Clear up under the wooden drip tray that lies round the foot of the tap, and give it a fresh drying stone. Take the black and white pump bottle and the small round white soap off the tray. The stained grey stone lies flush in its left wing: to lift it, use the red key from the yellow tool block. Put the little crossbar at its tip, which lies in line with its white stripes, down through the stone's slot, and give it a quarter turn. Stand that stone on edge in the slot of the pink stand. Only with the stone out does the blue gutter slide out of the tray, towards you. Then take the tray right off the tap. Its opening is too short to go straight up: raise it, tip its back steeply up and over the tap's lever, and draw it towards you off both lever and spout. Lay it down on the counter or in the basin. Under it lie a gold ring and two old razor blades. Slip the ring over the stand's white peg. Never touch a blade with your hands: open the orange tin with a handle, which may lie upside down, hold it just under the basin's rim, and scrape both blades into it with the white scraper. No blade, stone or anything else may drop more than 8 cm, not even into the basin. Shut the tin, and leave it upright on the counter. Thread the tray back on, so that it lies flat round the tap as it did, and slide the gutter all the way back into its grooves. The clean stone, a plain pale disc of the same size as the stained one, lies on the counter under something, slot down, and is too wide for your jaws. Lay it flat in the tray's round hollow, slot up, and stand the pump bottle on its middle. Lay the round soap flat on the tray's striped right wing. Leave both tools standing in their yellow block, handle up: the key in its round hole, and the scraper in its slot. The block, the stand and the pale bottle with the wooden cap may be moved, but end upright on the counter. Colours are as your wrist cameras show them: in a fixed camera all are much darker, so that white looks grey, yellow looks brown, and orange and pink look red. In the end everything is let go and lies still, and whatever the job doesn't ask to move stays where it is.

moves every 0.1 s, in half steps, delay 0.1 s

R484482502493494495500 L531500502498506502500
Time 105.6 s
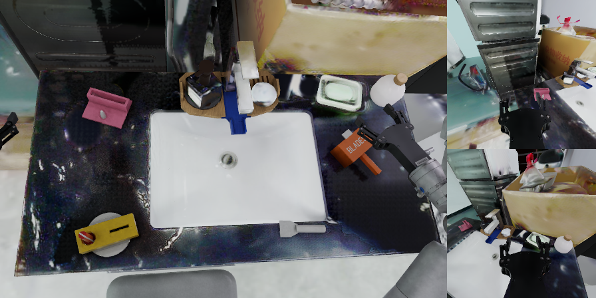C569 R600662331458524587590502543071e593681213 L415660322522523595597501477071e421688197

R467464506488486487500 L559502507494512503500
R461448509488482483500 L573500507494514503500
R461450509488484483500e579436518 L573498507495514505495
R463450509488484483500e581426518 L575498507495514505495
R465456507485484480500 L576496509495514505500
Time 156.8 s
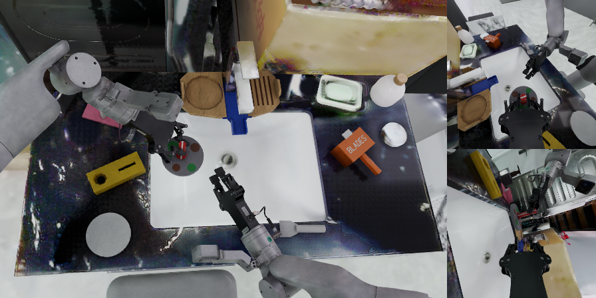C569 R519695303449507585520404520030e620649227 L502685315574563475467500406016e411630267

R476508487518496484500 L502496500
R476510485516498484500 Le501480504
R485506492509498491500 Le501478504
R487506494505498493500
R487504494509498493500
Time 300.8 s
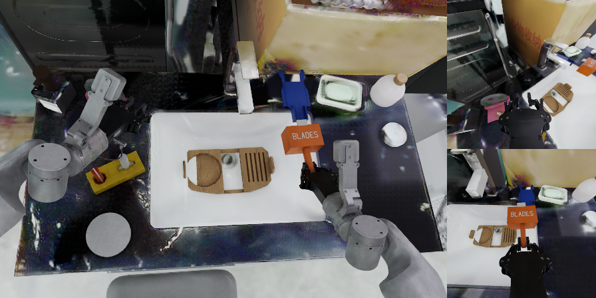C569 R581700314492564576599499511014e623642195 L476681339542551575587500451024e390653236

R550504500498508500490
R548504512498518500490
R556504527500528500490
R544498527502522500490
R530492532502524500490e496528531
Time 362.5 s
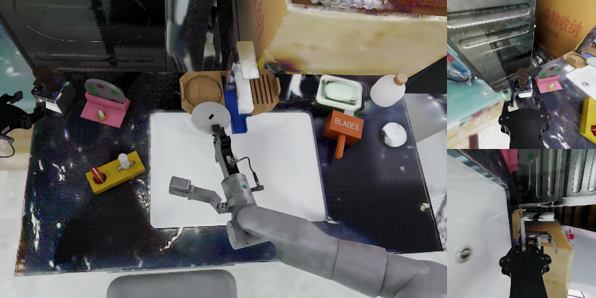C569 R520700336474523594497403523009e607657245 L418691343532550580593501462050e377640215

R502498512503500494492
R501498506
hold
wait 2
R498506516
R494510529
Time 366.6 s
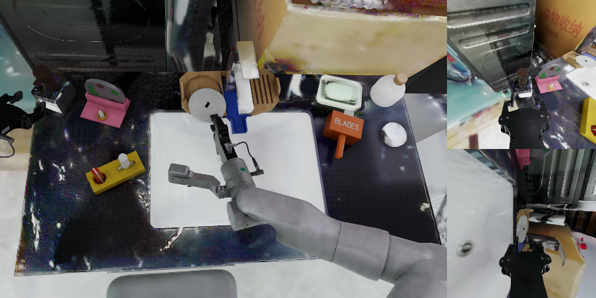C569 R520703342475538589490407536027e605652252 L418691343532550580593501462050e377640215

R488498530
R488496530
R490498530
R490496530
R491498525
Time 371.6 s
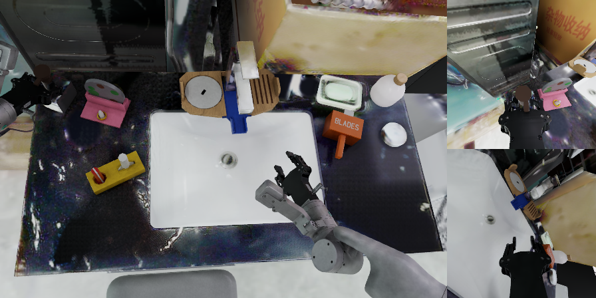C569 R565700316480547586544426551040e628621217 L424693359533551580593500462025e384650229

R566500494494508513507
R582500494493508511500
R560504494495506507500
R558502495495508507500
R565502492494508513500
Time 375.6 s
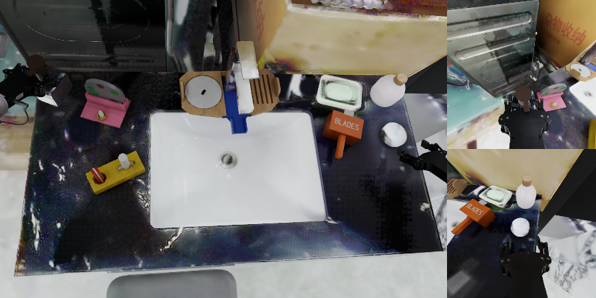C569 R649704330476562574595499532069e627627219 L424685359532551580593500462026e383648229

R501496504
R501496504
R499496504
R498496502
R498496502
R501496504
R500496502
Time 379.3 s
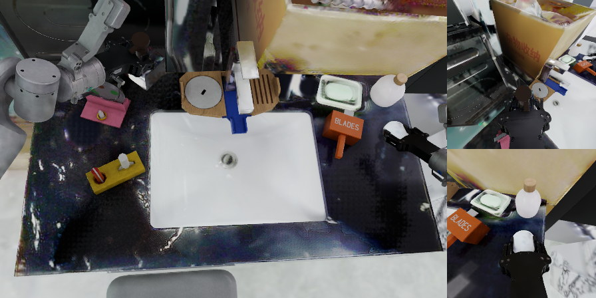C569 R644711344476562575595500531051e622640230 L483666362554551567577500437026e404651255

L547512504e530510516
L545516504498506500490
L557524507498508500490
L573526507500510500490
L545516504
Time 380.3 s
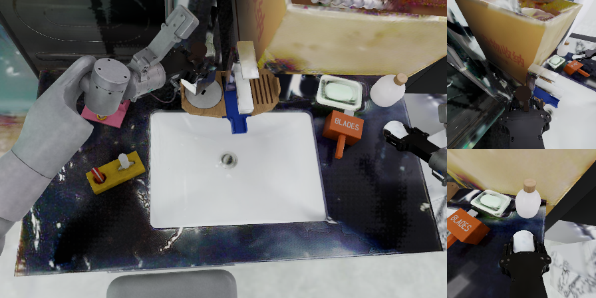C569 R644711344475562575595500531051e622640230 L511674365563550560569500428026e421653264

L529546506
L528540500
R502488498 L512536500
R501480496 L502538502
R503478496 L502540498
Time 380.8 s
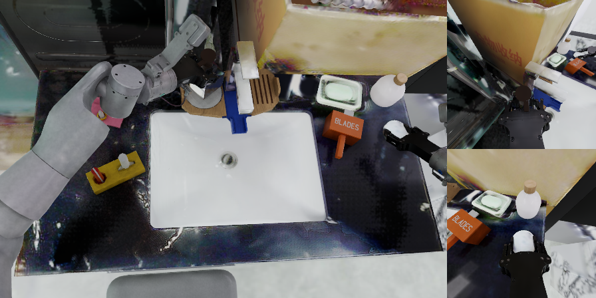C569 R644709344475561575595500532051e623639230 L515683367563550559569500427026e426655264

R503486496 L504530498
R503486496 L502518498
R503486494 L502512498
R505486493 L502508500
R505488493 L502508498
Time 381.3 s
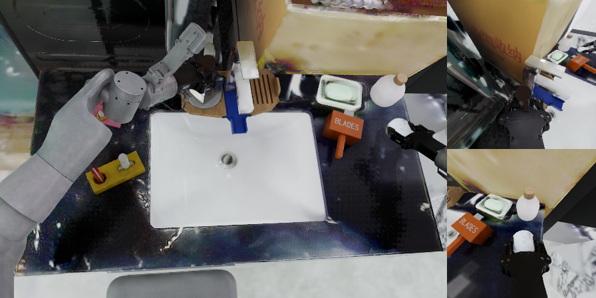C569 R644705343475561575595500532051e624637228 L515687367563551559569500427026e427657264

R503486496 L502508498
R502492498 L502506498
R504498498 L502508498
L502512498
L500512498
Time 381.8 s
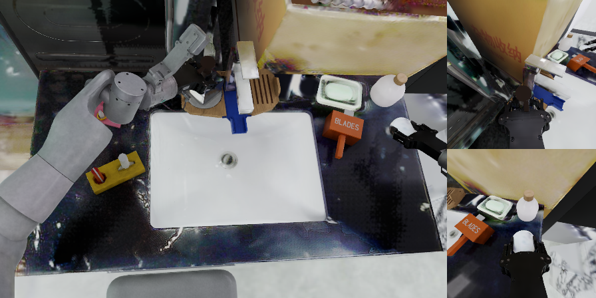C569 R644703343475561575595500532051e624635227 L515688367563551559569500427026e427657264

L500508498
L502504500500502500526
L500504500500502500526
L500504500500500500521
L500506498498500502505
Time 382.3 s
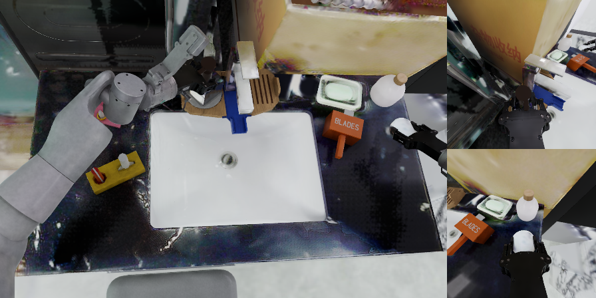C569 R645703343475562575595500532051e624635227 L515688367564550559568500427049e427657264

L498506498
L500506498
L500506498
L500506498
L500506498
L500506498
L500504498
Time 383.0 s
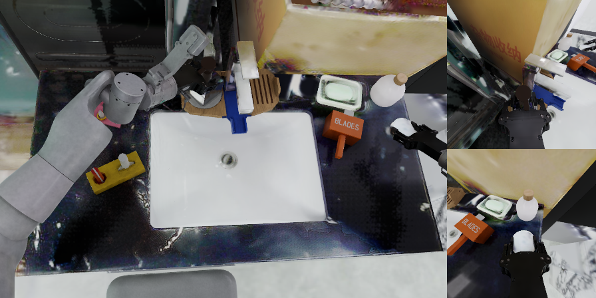C569 R645703343475562575595500532051e625634226 L515688367563550559568500427049e426657263

hold
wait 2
R474484503502510500490 L489500489
R448468507502518502490 L477498479
R431468499500516500490 L468498474
R453480496500510498490 L475500481
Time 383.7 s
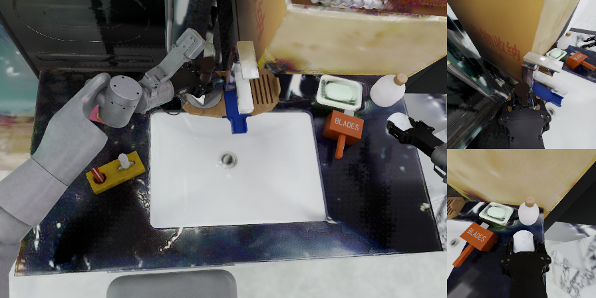C569 R638698345484560579598500520051e626629222 L512688363563551559568501426049e423658261

R451478498500512498490 L475500481
R446470503500518500490 L473498475
R430462505502516502490 L466498472
R452474502502512500490 L477500481
R448476503502510500490 L477500481
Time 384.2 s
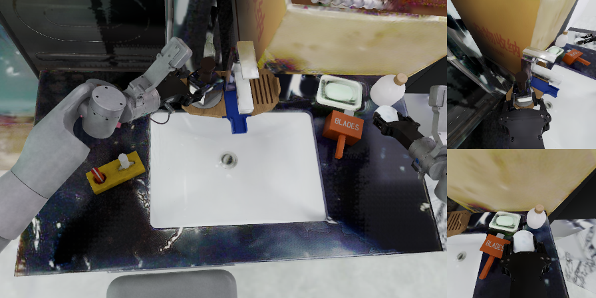C569 R625691345495559581600500506051e628622218 L506687358563551559568501427049e415659257

R440474506502514500490 L473498475
R425466510502514500490 L466498474
R445474509502508502490 L477498481
R437486510 L489500491
R433494509 L496502499
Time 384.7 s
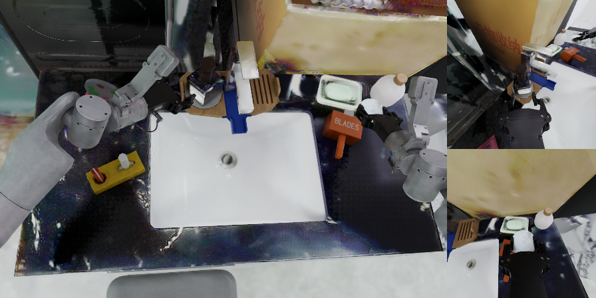C569 R613686346505559581600499495051e628623218 L501687353563551559568501426049e410660253

R415494511502500502490
R439494510
R439506510500492502490
R435514508498488500490
R421520510498488502490
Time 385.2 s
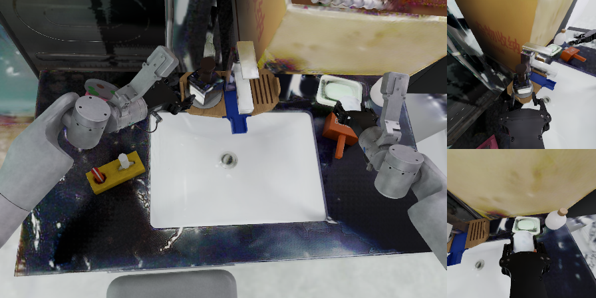C569 R597687348502559581600499498051e626630222 L501687353563551559568500427049e410660253

R442514507500490502490e490540513
R440516508500488502490e490542513
R434526504498488502490
R422532506496486502490
R444518507498490502490
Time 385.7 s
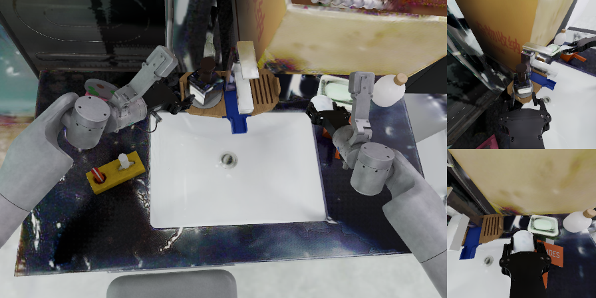C569 R582693350494560580600499508051e623639227 L501687353563551559568500427049e410660253

R444514507500490502490
R437520508500486500490
R426524507498484502490
R444516507500490502490
R453512508500492500490
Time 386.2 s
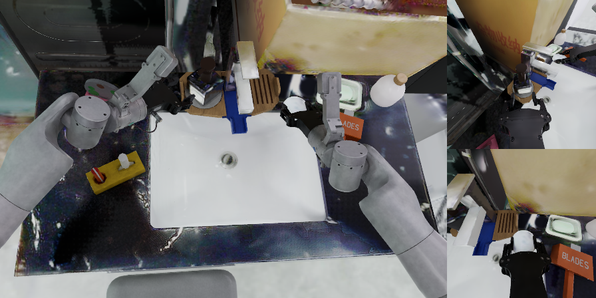C569 R568697351486561578598500518051e620646231 L501687353563551559568500427049e410660253

R459512507500492500490
R461510507500492502490
R466508504500494502490
R472506504500494500490
R478504503
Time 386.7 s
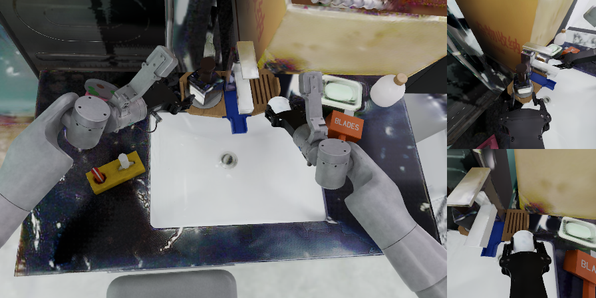C569 R560700352481561577597500524051e617650234 L501687353563551559568500427049e410660253

R482504504500496500490e489518505
R482504504e488518503
R482506500
R484506500498496500490
R486506500
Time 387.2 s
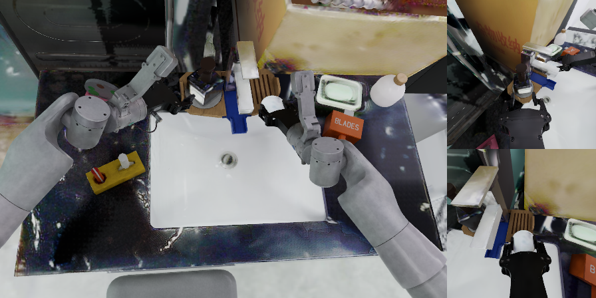C569 R556701352480562576597500526051e615653236 L501687353563551559568500427049e410660253

R490500503
R494498503
hold
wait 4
R491504521
R487508540
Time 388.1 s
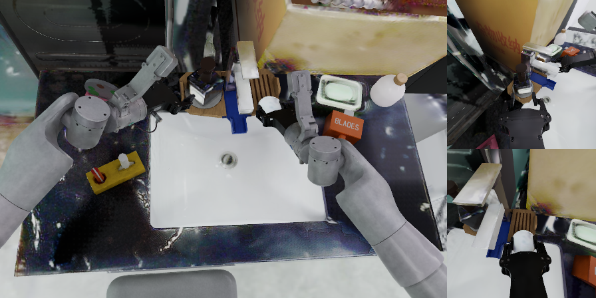C569 R555702354479562576596499527051e613654237 L501687353563551559568500427049e410660253

R486502530
R487500528
R490504530
R488504530
R491500521
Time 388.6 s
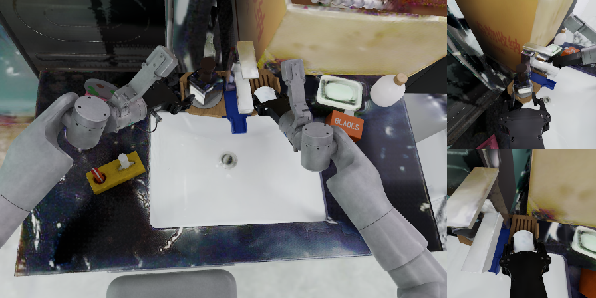C569 R553704362479562576596500527051e609656243 L501687353563551559568500427049e410660253

R492502517
R494504513
R494504513
R496504513
R497502506
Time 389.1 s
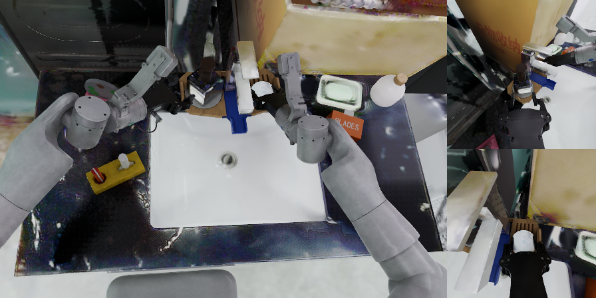C569 R552704365479562576596500527051e606657246 L501687353563551559568500427049e410660253

R497506504
R497510504
R497506504
hold
hold
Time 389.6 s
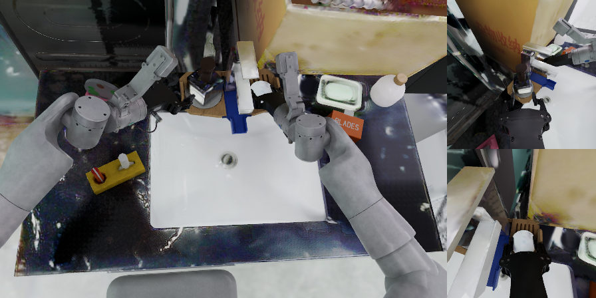C569 R551706366479562576596500527051e605658247 L501687353563551559568500427049e410660253

R500500500500500502514
R500500500500500502507
hold
hold
hold
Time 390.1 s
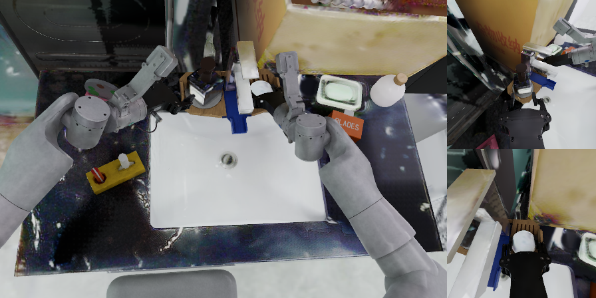C569 R551706366478562576596501527058e606657246 L501687353563551559568500427049e410660253

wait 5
R502490488
R505478477
R511474460
R516476448
R517480443
R516482450
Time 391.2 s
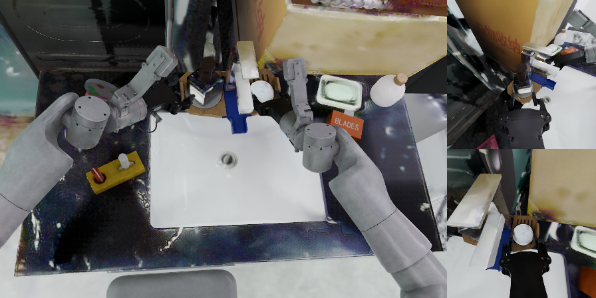C569 R554700356478562576596501527058e612655240 L501687353563551559568500427049e410660253

R513484458
R507492477
R506492481
R503490479
R506490481e510496483
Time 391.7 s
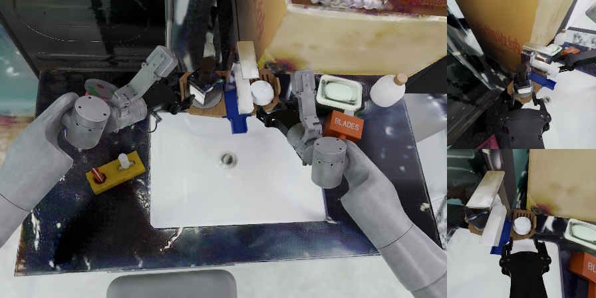C569 R556697349478562576596501527058e616651234 L501687353563551559568500427049e410660253

R504492483
R502494484
R502494486
R502494488
R502494488
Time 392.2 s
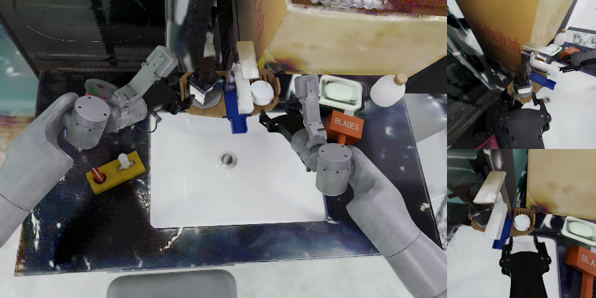C569 R557695346479562576596501527058e618649231 L501687353563551559568500427049e410660253

R503494490
R501496494
hold
hold
hold
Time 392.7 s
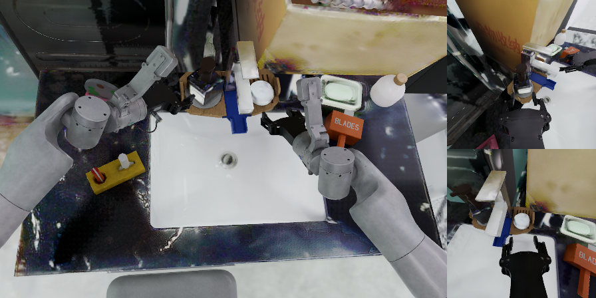C569 R557695345479562575596501527058e619648230 L501687353563551559568500427049e410660253

hold
hold
hold
hold
hold
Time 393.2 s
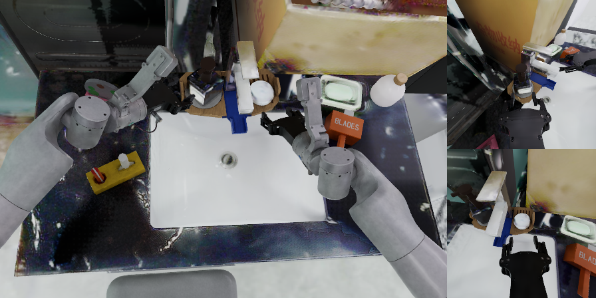C569 R557695344479562576596501527058e619648230 L501687353563551559568500427049e410660253

hold
hold
hold
hold
hold
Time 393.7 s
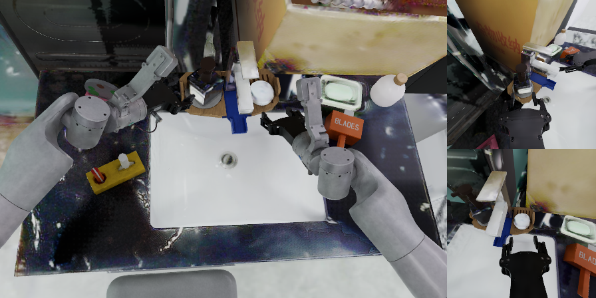C569 R557695344479562576596501527058e619648230 L501687353563551559568500427049e410660253

done
